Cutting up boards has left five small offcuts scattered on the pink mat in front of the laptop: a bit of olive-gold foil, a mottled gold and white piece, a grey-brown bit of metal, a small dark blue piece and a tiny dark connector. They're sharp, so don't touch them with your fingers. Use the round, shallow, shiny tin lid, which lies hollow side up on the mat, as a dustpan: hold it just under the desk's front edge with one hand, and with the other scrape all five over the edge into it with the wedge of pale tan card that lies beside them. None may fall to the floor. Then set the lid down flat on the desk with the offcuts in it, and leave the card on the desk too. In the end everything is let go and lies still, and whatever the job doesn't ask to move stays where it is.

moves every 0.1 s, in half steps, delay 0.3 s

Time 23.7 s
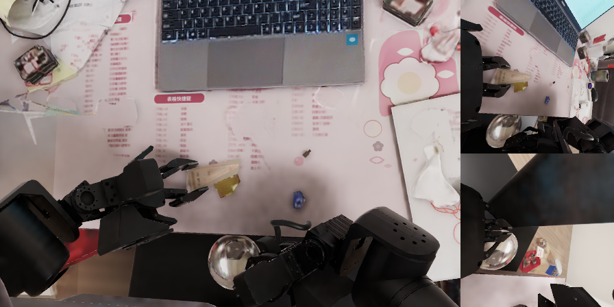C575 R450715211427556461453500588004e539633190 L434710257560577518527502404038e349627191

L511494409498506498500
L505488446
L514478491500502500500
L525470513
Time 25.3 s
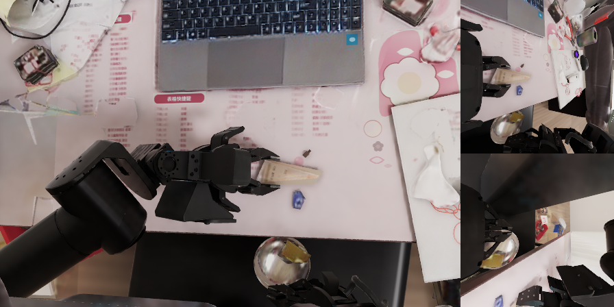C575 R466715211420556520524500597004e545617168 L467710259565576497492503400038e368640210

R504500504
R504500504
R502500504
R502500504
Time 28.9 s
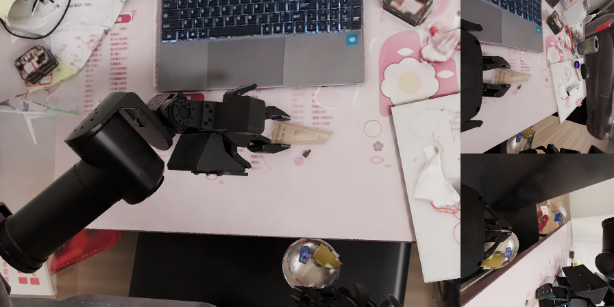C575 R474715211422557528534500594004e546613166 L471710276565576496491502400038e376642222

L496502500
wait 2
L499500488
L501496476
L503496448
L506496428
L506498390
L503498364
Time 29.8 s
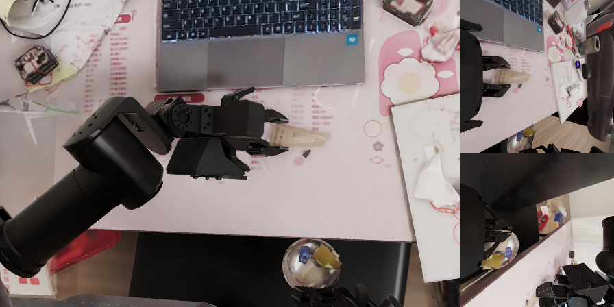C575 R474715211422557528534500594004e546613166 L470710274564577497492503400038e375642220

L504498346
L502498346
L505492392
L505488436
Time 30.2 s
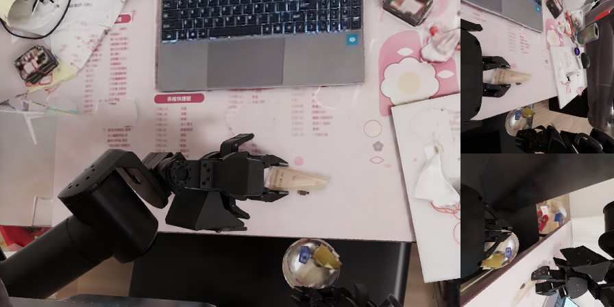C575 R474715211422557528534500594004e546613166 L470710253564577498492504400038e370641207

L505474488
L508462508
L509472512
L508486506
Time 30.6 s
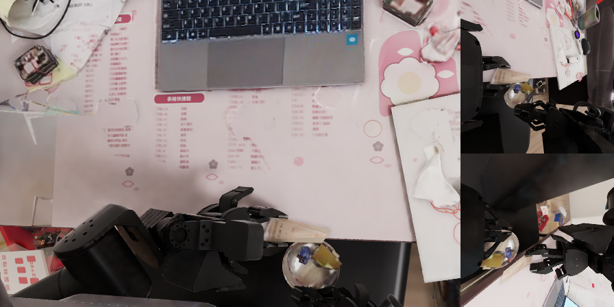C575 R474715211422557528534500594004e546613166 L469709235563577496492502400038e366638197

L506494502
L506492502
L506492502
L506492502
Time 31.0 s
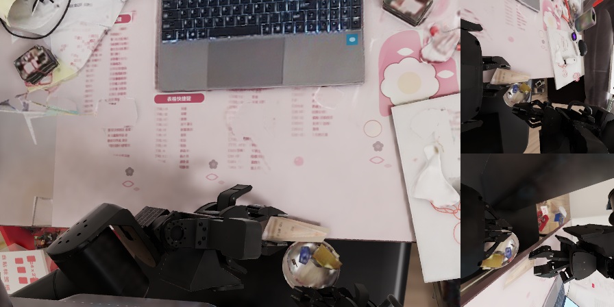C575 R474715211422557528534500594003e546613166 L470706237564577496491502400038e365638197

L506496500
L504496500
hold
hold
hold
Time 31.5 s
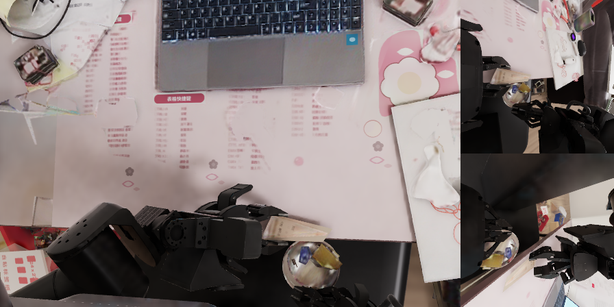C575 R474715211422557528534500594003e546613165 L470706237564577496491502400038e366638198

hold
R499492490506500494497 L507500526500502502500
R497482478511500489497 L515502551
R499456478508494494497 L518504581502502506500
R505440484502486500497 L515508589502502508500
R515440515504476500497 L519504595502500506500
R518450539504468500497 L517506591500500506500
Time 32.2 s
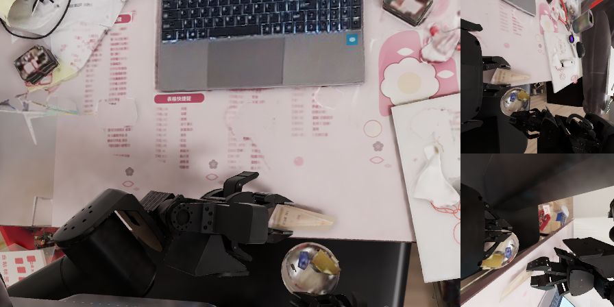C575 R474711207425559529532494595003e549609164 L473706245563578494489501401038e370640204

R524470573504466500497 L517506595502500506500
R527492591504464498497 L517506595502500506500
R527500601506464498497 L514506577
R527502601504464500497 L509504562500500504500e517494559
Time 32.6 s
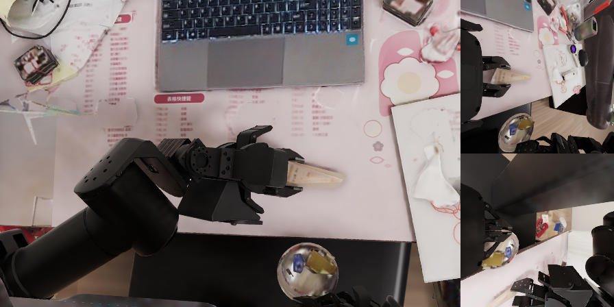C575 R476702210420558515514494599003e556604168 L477706261560579494488502401038e378643215

R527502601504464500497 L502506532e504494542
R527502603506466500497 L499502516
R518510583504474500497 L498504498
R511518566502482500497 L496504500
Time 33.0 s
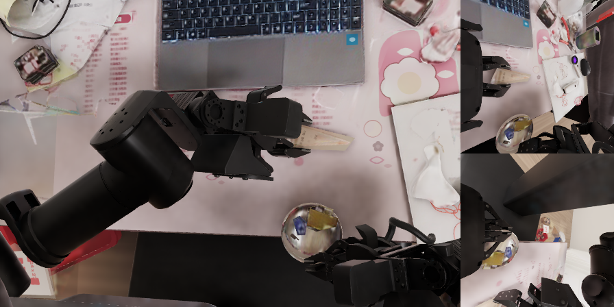C575 R482702226419558492486494599003e560612183 L480706275559581494487502401038e383643226

R502526536500492500497 L496504500
R499532520
R498526504 Le491496514
R498514504 Le489494517
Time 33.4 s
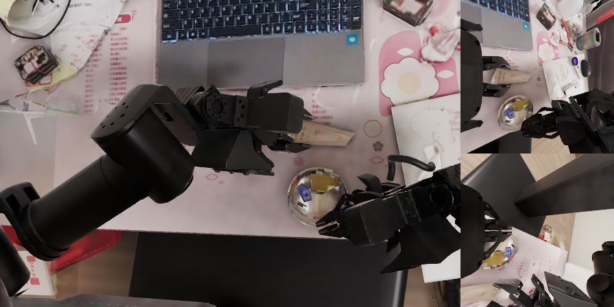C575 R486705239422559478469494595003e558620196 L480706275558581494487502401038e383643229

R496504506
R496502504
R498502504
hold
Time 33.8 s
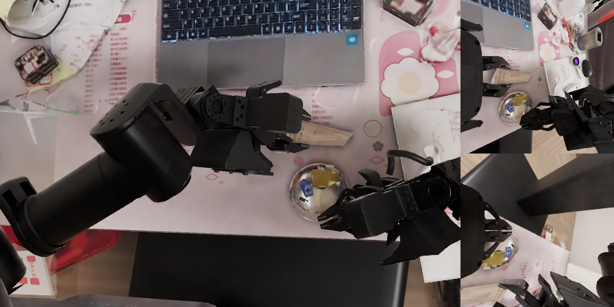C575 R486709240422559478468494595003e555623198 L480707276558581494487502401038e382642230

hold
hold
hold
hold
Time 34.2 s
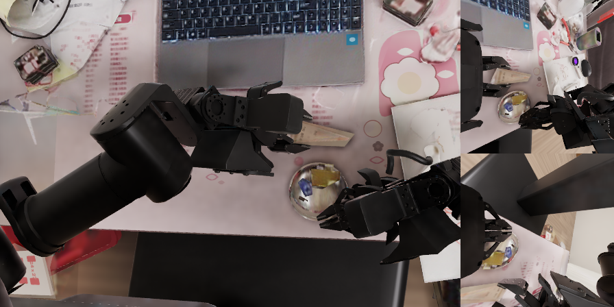C575 R485709240422559478468493595003e555624198 L480707275558581494487502401038e382642230

hold
L497500490
L493500478
L492502464
L490502460
L494500464
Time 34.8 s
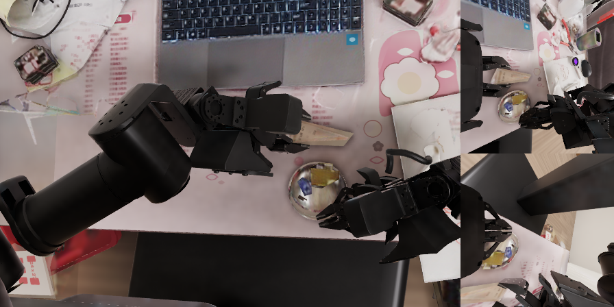C575 R485709241422559478468493595003e555624198 L479706274558581494487502401038e381642229

L497502472
L501500476e488498497
L499502478e488498499
L499500488
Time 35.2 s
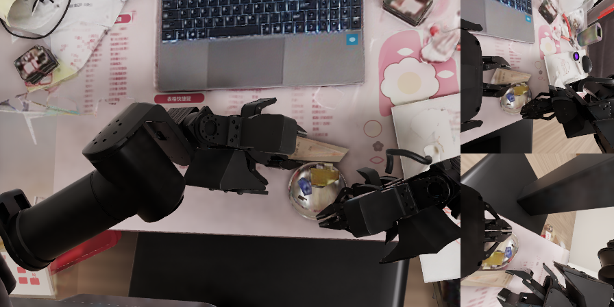C575 R485709241422559478468493595003e555624198 L478706268558581494487502401038e378642226

hold
hold
hold
L489500517
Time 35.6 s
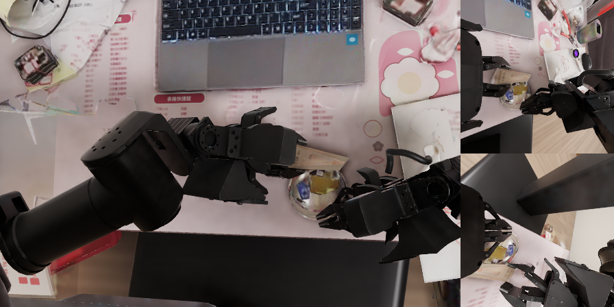C575 R485709241422559478468493595003e555624198 L478706266558581494487502401038e377642226

L478498537
L468506550502498496500
L466512546502498492500
L462520534499496490500
L463522530497496488500
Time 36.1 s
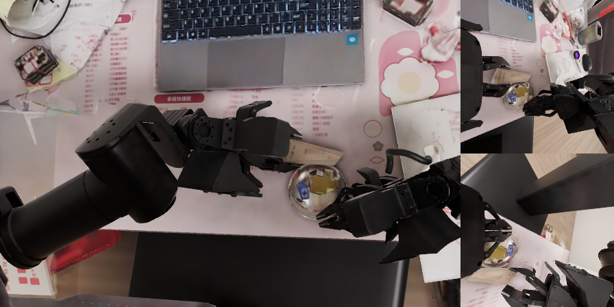C575 R485709241422559478468493595003e555624198 L475706269559581494487502401038e375642227

L477520515498496494500
L488514509
L500504500
hold
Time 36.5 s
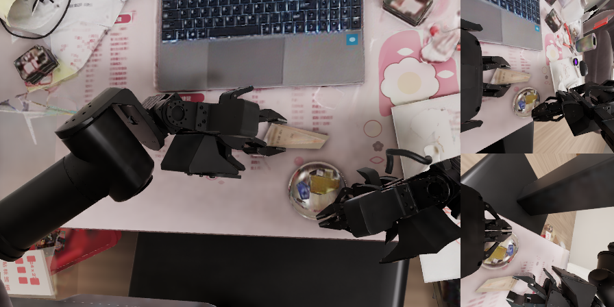C575 R485709241422559478468493595003e555624198 L468710276565576495489502401038e370640227

hold
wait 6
R500498500500500500514 L498502500500500502514
R500498498500500500509 L498500500500500502512
R500496498500500500506 L500498498500502500508
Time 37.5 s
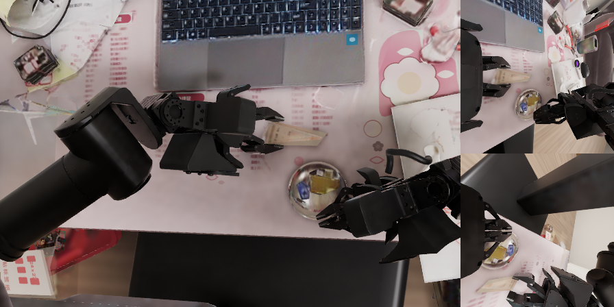C575 R485709241422559478468493595003e555624198 L469710276565576495489502401038e370640227

R500494498 L502496498
R502472498 L500476500
R502452498 L500454500
R522436499 L482434503
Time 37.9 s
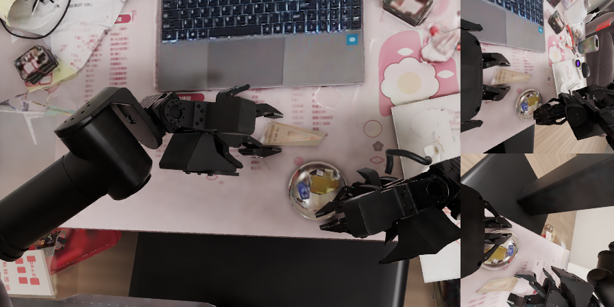C575 R485709240422559478469494595012e556622198 L468711276565576495489502401049e369640227

R542428496 L460426506
R550438495 L454438506
R546450494 L460448504
R524472495 L476470501
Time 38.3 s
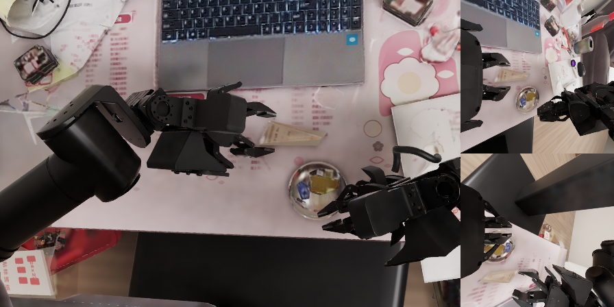C575 R488700241422559479469494595012e561617196 L465701276564576494488502401049e366639227

R508490496 L494488502
R496494496
R498494498
R498496498
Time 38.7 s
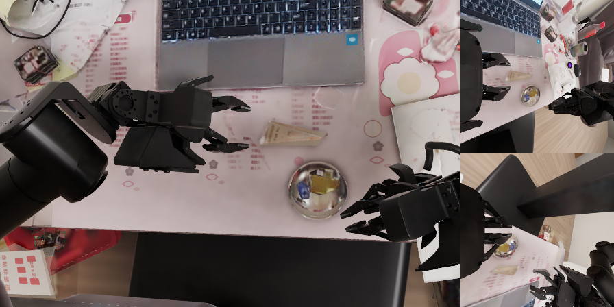C575 R496692240422559478469494595012e567609196 L458693276565576495489503401049e359636226

R498496500
hold
hold
hold
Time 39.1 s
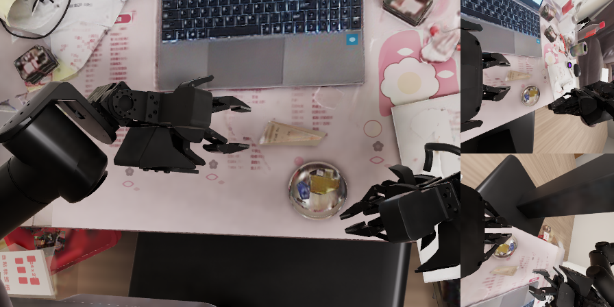C575 R496692240422559478469494595012e567609196 L458693276565576494489503401049e359636226

hold
hold
hold
hold
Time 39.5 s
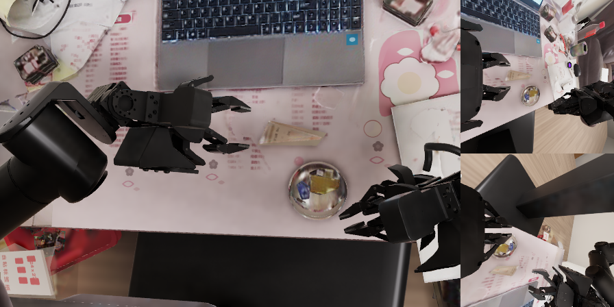C575 R495692240422559478469494595012e567609196 L458693276565576494489502401049e359636226

hold
hold
hold
hold
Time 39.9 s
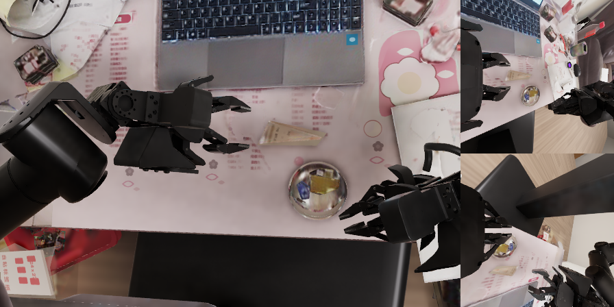C575 R495692240422559478469494595012e567609196 L458693276565576494489502401049e359636226

done
